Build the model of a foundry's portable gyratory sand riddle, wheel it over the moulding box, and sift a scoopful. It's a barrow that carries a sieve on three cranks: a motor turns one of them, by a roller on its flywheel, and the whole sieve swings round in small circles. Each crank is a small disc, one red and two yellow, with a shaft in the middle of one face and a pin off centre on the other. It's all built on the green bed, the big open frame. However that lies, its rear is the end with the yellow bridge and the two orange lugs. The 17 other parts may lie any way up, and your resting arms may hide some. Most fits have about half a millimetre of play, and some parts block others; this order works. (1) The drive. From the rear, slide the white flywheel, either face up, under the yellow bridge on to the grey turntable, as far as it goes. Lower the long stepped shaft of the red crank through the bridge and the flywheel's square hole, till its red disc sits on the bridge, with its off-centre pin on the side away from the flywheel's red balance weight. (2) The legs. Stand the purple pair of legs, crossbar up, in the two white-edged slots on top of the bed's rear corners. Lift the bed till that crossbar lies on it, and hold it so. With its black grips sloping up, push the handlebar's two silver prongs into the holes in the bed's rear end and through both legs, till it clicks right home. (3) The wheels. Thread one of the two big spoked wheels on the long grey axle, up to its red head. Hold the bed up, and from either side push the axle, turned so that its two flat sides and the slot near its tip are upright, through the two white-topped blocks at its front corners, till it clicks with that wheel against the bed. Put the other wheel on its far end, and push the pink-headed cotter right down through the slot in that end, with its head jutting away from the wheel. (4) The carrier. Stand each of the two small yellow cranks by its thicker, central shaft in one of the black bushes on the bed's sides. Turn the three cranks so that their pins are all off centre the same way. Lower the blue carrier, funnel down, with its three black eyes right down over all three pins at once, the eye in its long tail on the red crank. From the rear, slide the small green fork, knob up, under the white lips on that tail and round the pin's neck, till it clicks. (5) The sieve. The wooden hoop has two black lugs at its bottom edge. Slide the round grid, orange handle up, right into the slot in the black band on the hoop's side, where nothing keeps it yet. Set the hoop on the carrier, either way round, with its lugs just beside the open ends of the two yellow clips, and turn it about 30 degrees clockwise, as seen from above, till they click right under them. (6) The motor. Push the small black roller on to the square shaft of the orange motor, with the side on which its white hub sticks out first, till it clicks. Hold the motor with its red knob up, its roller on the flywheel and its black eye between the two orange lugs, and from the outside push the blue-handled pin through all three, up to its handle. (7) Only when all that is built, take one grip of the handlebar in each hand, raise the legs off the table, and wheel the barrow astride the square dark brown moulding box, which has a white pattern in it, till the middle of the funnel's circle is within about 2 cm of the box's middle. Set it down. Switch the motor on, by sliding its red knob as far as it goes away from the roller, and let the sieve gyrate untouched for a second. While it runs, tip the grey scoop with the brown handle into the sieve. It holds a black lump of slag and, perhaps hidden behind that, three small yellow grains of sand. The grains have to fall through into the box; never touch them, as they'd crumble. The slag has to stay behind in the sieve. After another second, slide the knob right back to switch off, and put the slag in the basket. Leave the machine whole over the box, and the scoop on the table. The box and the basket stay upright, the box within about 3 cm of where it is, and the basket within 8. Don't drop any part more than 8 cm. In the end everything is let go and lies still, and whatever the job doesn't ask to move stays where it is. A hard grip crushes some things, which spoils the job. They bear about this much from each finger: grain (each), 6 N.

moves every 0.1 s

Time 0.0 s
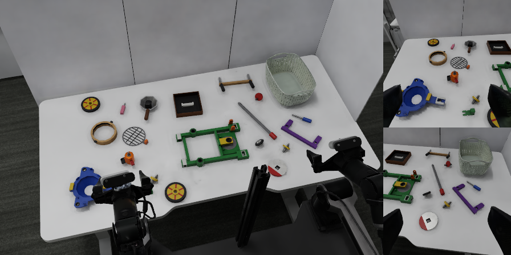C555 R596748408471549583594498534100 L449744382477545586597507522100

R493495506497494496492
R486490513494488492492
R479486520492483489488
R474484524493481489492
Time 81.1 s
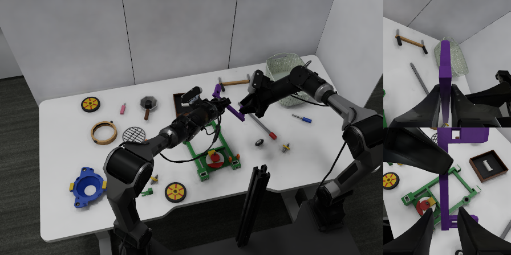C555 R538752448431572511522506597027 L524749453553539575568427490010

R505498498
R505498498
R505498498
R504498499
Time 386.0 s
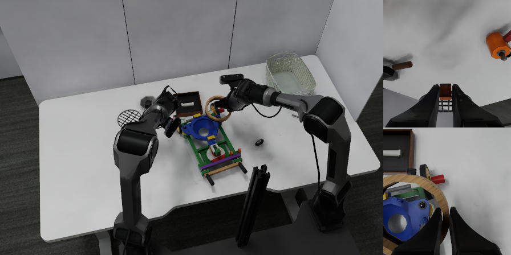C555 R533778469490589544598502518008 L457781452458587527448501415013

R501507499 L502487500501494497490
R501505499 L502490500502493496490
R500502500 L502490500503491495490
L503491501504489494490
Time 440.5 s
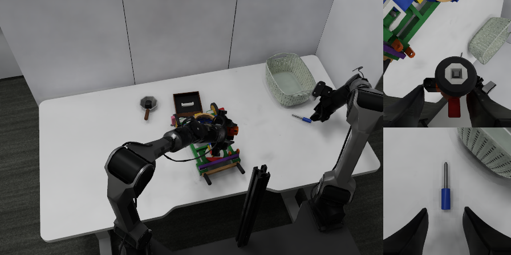C555 R613797475464592519548501588040 L532766433561565544513436576048

L506500502480490487490
L507500502480490486490
L507501502480490486490
L507501502480490486490
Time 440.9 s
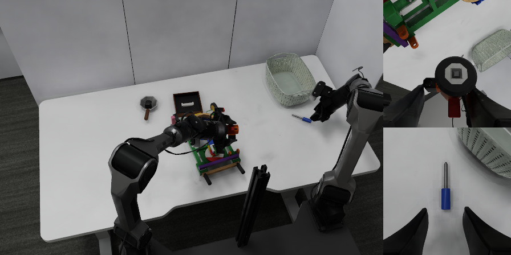C555 R613797475464592519548501588040 L533767435565566539495453588048

L507501502480491487490
L507501501480491487490
L507502500480492487490
L507503500481492488490
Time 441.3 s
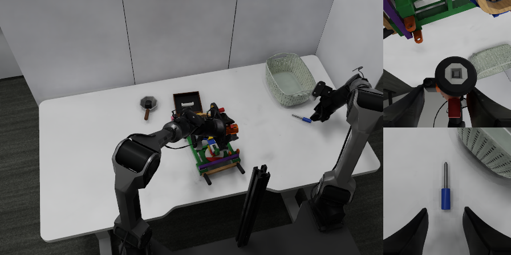C555 R613797475464592519548501588040 L534770437568565534478473594048

L507504499483494490490
L507504499485495491490
L506505498487496492490
L506505498489497493490
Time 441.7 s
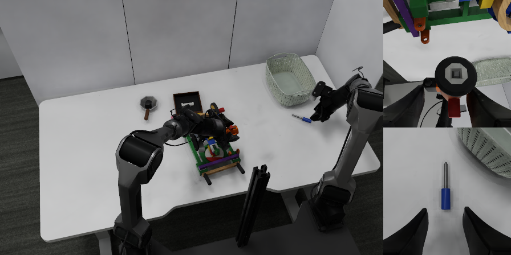C555 R613797475464592519548501588040 L534773438570565530470489595048

L506506498491498495490
L505506497492499496490
L505511496492500497490
L505513496493501498490
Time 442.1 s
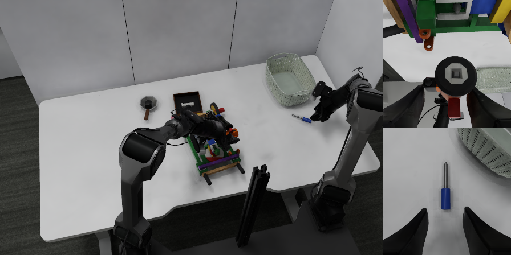C555 R613797475464592519548501588040 L534778438570567526467497594048

L505514496494501499490
L504511496495501499490
L504507496496501499490
L504505497496501498490
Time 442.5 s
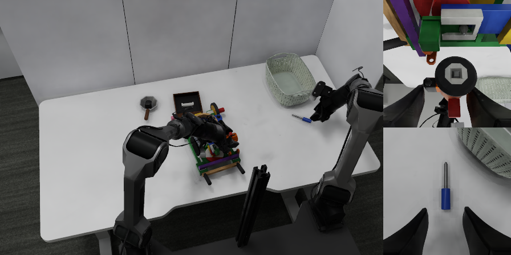C555 R613797475464592519548501588040 L534783437568569523467501594048

L505504497496501498490
L505504497497501498490
L505504496497501498490
L504503496497501498490
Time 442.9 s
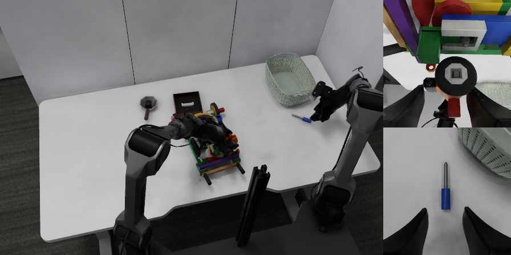C555 R613797475464592519548501588040 L534786438568570522466503594048

L504500496498501498490
L504497497
L504496497
L504496497
L504496497
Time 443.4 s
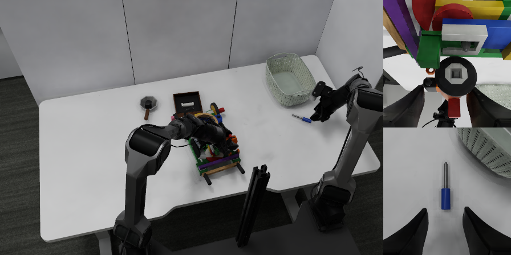C555 R613797475464592519548501588040 L534786437568570522466504594048

L503496497
L503497498
L502498498
L501498499
